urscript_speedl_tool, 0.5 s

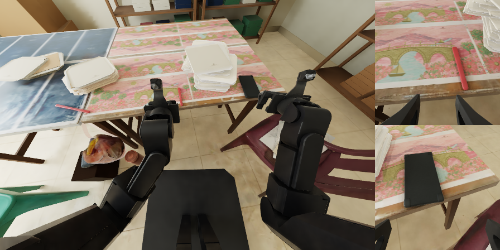R 339 319 298, 17 47 87, 98 0 -19, 99. L -85 307 262, -5 44 89, 100 1 6, 37. Base. Camera 405, -1 88 48, 100 1 0

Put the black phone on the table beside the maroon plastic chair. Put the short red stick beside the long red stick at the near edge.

speedl(in_tool([0.000, 0.000, 0.000, 0.00, 0.00, 0.00]), a=5) # right
rq_move(2) # right
speedl(in_tool([0.000, 0.000, 0.000, 0.00, 0.00, 0.00]), a=5) # left
rq_move(161) # left
set_base([0.037, -0.009, -0.009])
